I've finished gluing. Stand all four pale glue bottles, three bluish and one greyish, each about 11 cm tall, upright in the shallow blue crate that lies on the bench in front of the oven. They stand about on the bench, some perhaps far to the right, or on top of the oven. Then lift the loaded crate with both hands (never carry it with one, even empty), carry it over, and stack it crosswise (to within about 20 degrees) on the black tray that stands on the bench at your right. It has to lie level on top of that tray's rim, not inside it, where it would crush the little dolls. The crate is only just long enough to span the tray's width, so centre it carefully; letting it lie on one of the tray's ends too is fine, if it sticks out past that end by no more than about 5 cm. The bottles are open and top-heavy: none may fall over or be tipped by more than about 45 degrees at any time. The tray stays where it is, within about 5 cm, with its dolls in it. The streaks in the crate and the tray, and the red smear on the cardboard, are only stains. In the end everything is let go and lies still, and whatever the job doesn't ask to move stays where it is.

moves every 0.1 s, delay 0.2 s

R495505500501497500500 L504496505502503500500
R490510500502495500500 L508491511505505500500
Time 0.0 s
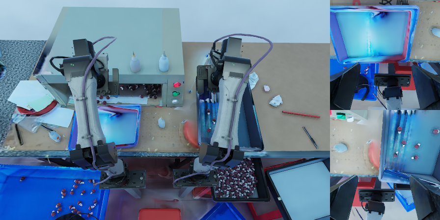C560 R548654358499587550600500503087 L441657356500590543600499503087

R477522499505488500500 L519479525512512499500
R464526498511481500500 L528466538519518498500
R451533499516474501500 L539453552526525496494
R443535504520470504500 L545447559530530494494
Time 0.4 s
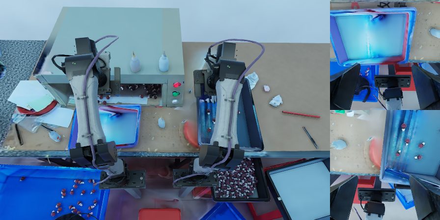C560 R543664357495589545599500511087 L444654361503588548600499495087

R439539510521467506495 L550443564531533491493
R437540514522466508495 L553441566532535488500
R435539515522466510494 L540456547524526491500
R434536515522465512500 L527472525516518494500
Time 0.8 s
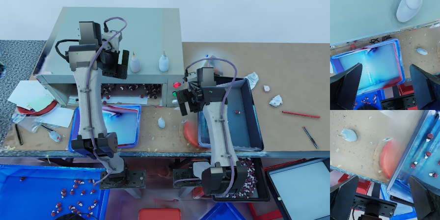C560 R527683352477584548591501541083 L456639379523571567595498469079

R434532515522466513500 L516483507509511497500
R434529515522467514500 L511485503508507498500
R451511514519476512500 L508485503507506498500
R469494515515485510500 L507487503506505499500
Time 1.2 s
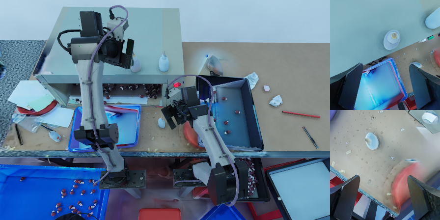C560 R509703351455577545573504568080 L460636385534564569591497458079

R482483516512492508500 L506488501505504499500
R488485511509494506500 L504493502504502500500
R490490506505495504500 L502498502
R492492503504496504500
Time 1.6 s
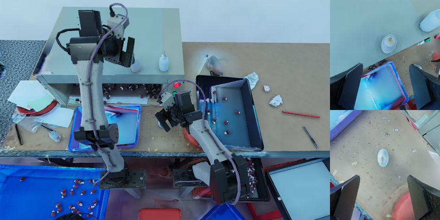C560 R503704354446570547566501575080 L462633386537560571589499454079

R493494502503497503500 L500502499
R496495501502498502500 L499503499
R498497500 L499503499
L499502498
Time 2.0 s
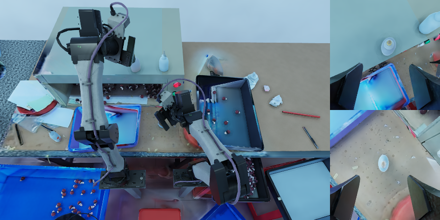C560 R501702355442567547564500577080 L462632386538559571589499454079

hold
L499499498
L499498498
L499498498
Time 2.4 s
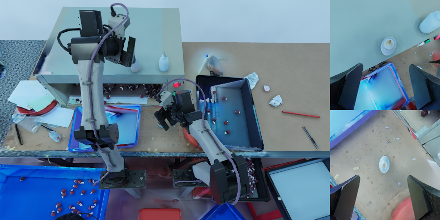C560 R501702355442566547563501577080 L462633386538560571589499454079

L499498498
L499498498
L499498498
L499498499
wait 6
R499507501 L502506503498500500500
R497514503 L504512507497500501500
R493532507 L510528516494500503500
R488550510 L515545525491499504500
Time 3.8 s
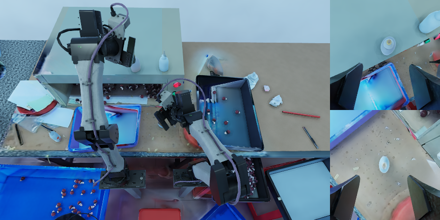C560 R501702356442566548563500577080 L463633386538560571589499454079

R487559513 L517555532489499505500
R487555517 L515556536489498505500
R489538520503503501500 L510548534491497505500
R490526520505504502500 L507542529492496504500
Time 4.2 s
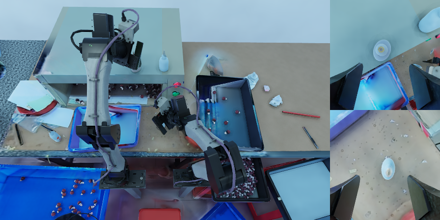C560 R498719355442569542561503579080 L469644391537567565587499451079

R494515516505504502500 L503531521494497503500
R496512511503504501500 L502524516496497502500
R499509506501503500500 L501520512496497501500
R500510502500503500500 L501519510496498500500
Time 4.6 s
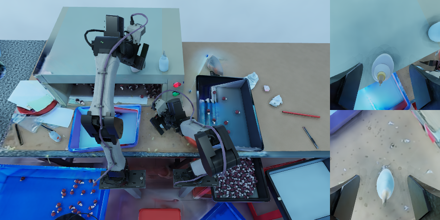C560 R495724360440566546561500579080 L470651396534571562588500452079

R501510500498503499500 L501518509496498500500
R502511498498503499500 L501518508496498500500
R502511498497503499500 L500518508496498500500
R502511498497503499500 L501517507496499500500
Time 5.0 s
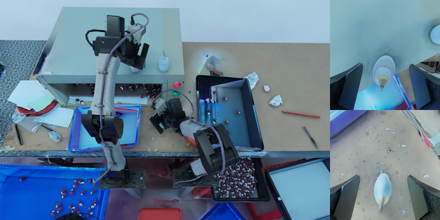C560 R494724361440564547561499579080 L470651397533570563588501453079

R502510497497503499500 L501514506496499500500
R502507498 L501511505497499500500
R501503499 L500506502
L500501500
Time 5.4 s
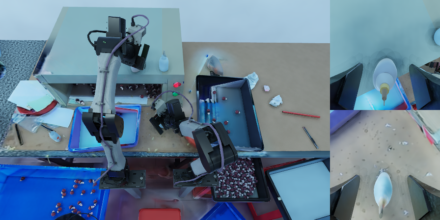C560 R495727360442566547563500578080 L470655399533572561589499454079

hold
hold
hold
hold
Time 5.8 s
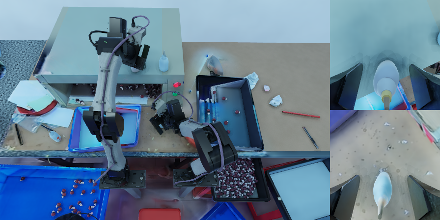C560 R495727361442566548564500577080 L470656399532573561589499454079

R500500500500499500460 L500499499500501500460
R500500500500499500460 L500499499500500500460
R500500500500499500460 L500499499500501500460
R500500500500499500460 L500499499500501500460
R500500500500499500465 L500499499500500500464
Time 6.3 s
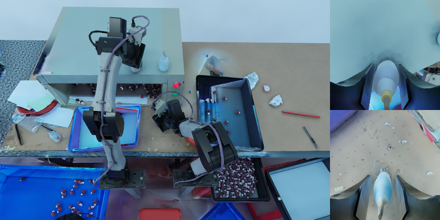C560 R495727360442566548564500577035 L470656399532573561589499454037

R500499500500499500476 L500499499500500500464
R500500500500499500476 L500499499500500500464
R500500500500499500476
R500490499 L499496497
R500481497 L499492495
R501463495 L498485490
R502445495 L497479485
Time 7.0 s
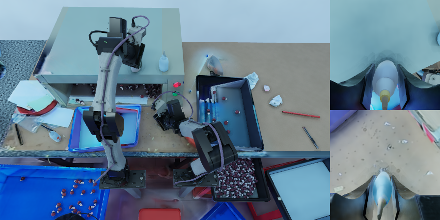C560 R495727360442567547564501577025 L470656399532573561589499454037

R501432497 L496477482
R502432493 L496479480
R503458489 L497488484497500500490
R504480487495499499490 L498498488496501500490
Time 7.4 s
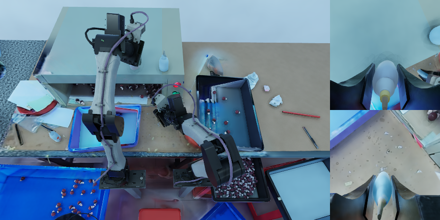C560 R495709361441564550563498577025 L470647396532570563589500454037

R504495488495499499490 L498507492495501501490
R502495492 L499506494496501500490
R500491497 L500505496497501500490
R499489500 L500504497
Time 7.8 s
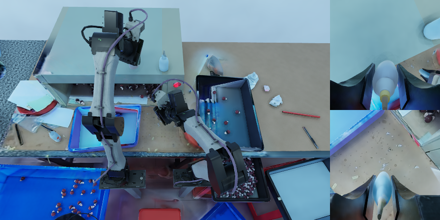C560 R496707358443568546563501577025 L470646393532571562589500454037

R499488501 L500504498
R499488502503500501490 L500503499
R499491502
R500496502
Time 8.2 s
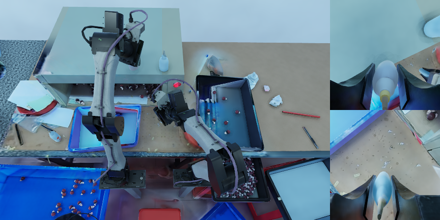C560 R496705358442567546563501578025 L470647393532573561589499454037

L500498500
L500497500
L500497500
L500498500
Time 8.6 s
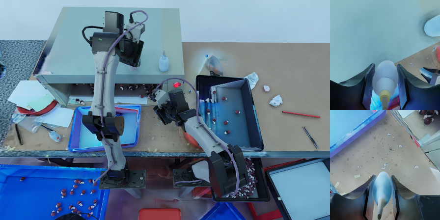C560 R496704358442566547563500578025 L470647393532573560589499454037

hold
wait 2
L493500498500498500490
L487499495500497500490
L471502488500493500490
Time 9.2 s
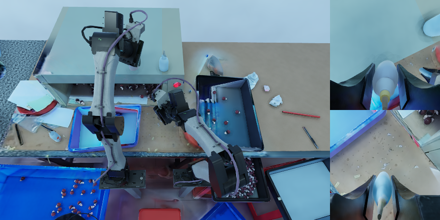C560 R496704358442566547563500578025 L470647393533573560589499454037

L458503481501491500490
R494501502 L446506475503488501490
R488501503 L441504475508487501490
R473500507500503500490 L443514477510488501490
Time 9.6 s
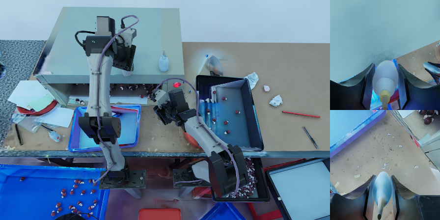C560 R496704358442566547563500578025 L457653387527578557593495464037

R458499511500505501490 L445525482510489501490
R442497517501508501490 L447533486510490502490
R434495523502511502490 L447536490510490503490
R429494526503514502490 L446536491510490504490
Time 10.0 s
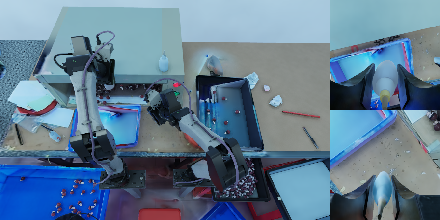C560 R484705357442569544561501579025 L438665375517578560598494480037

R428494528504515503490 L445534490511491504490
R432496527504516503490 L446534491511491505490
R435500526503516503490 L448535491510492505490
R448511522503514503490 L458538496510494506490
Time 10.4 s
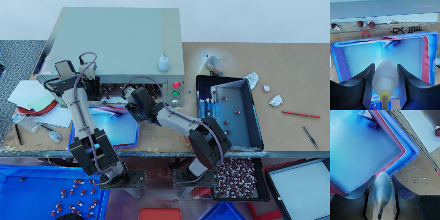C560 R459705361445569547565500576025 L420682367508578562600493496037

R458523519502513502490 L466541500509496506490
R477537513502511502490 L479547507508499506490
R486545511502508502490 L487551512508501505490
R493541508503506503490 L492554515507502504490
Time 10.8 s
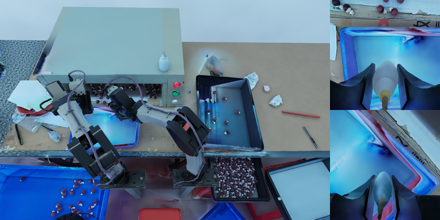C560 R444711365449569551571499571025 L409698362502577564600495504037

R497541505503505502490 L494555515507501504490
R499534502502504502490 L493543515507501505490
R499526502502504502490 L493534516508501505490
R499517501502503502490 L493520515507501505490
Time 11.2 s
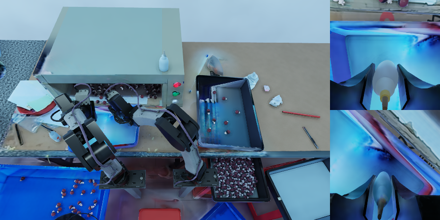C560 R442722367450568553573499569025 L409719363503577564600494503037

R500514500502503501490 L496513513507501505490
R501514499 L498507510505501503490
R503516497 L500505507504501503490
R504516496 L502503505503500501490
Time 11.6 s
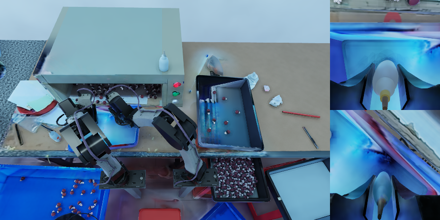C560 R441722368449566555573500568025 L406724365500574567600497503037

R504516496499503499490 L503503503
R504516496499503499490 L504503502
R504516496 L505504501
R504514497 L504503500
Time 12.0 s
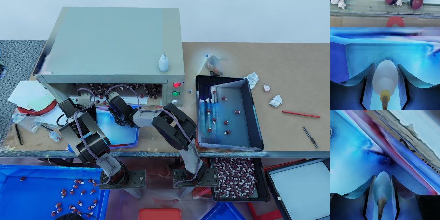C560 R441723368449566555573500568025 L406724366499573569600499503037

R503508499 L503501501
R501502500 L503501501
R502503500 L503501500
R502503499 L503501500
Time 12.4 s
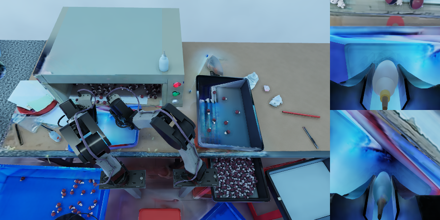C560 R442726367450566556575500567025 L406725366498572569600499503037

R502503499 L503501500
R502502499 L503501500
R502503499 L503501499
R502502499 L502501498
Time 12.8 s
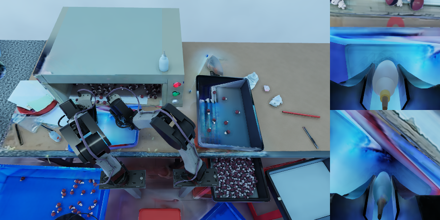C560 R442726367450566556575500566025 L406725367498572570600499503037

R501502499 L501501498
R502503499 L501501498
R501502499 L501501498
R501502499 L501501498
R501502499 L501501498
R502502499 L501501498
R502502499 L501501498
R501502499 L501501498
R501502499 L501501498
R501502499 L501501498
R501502499 L501501498
R501502499 L501501498
R501502499500499499528 L501501498499500500528
R501502499500499499528 L501501498499500500528
R501502499500499499525 L501501499499500500525
R499497501 L498498502
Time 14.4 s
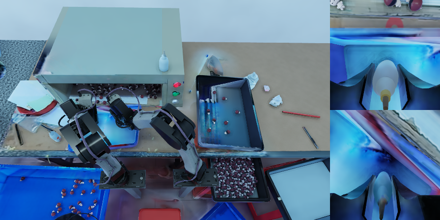C560 R442727367451567556575499566050 L407726366500573568600498503062

R497492502 L497497503
R497492503 L497497504
R497492502 L497497504
R498486502 L497492501
R498481501 L497487498
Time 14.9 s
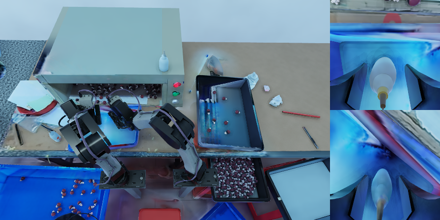C560 R443728366452568555575499567051 L407726366500573568600497503064

R499466499 L497473491
R500450498 L497459485
R500428499502500504500 L493446478502499502500
R500413500503500505500 L487439474502498502500
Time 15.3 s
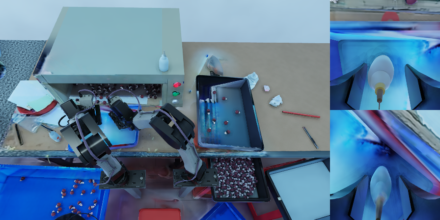C560 R445727365454571554574498567051 L409722364500574568600496503064

R508410501503501505500 L475447469501493502500
R519416501502502503500 L467458466499488501500
R533423504501503501505 L452474463498480499507
R543426508500504500505 L440483463498475499507
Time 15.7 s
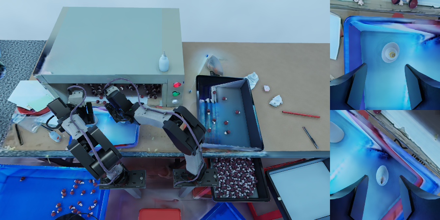C560 R444703365450566556574499567051 L401706356492571570599499512064

R550425512500504501507 L429487465499470500509
R551423512500504502500 L423491466499466500505
R550422509501502502506 L421494466498465501506
R548423506500501502500 L419491466499464502500
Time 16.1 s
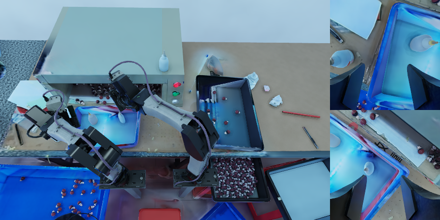C560 R458682372455565562580497561059 L383702345476572565592496539074

R549425504500500502505 L438489477499474505500
R549426502500500502500 L459488487500483506500
R550429500499500502506 L477489495500491506500
R548432500499500502500 L481490497500494506500
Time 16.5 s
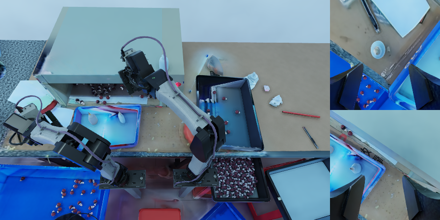C560 R472659379458562566583497555065 L368703336462575555579495561077

R550448503497500501507 L482489498500496506500
R552467506495500500505 L482489498500496507500
R558488508493500499508 L484491499500497506500
R561497510494500500505 L488495498500497504500
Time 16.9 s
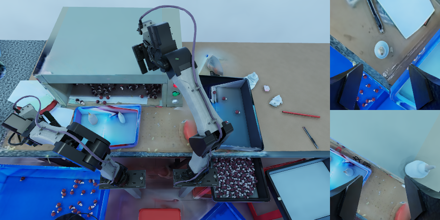C560 R490635385461556573587497550073 L366702336460574554577496563077

R538501503495498501500 L493498498
R514500498497495502500 L497500498
R494498494499493503500
R490496495500493504500
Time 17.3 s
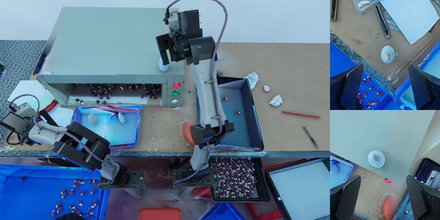C560 R508635390467561572590497543077 L363700336456573552576499565077

R491495496501495503500
R492495497501495503500
R494496497501497503500
R496496498501498502500
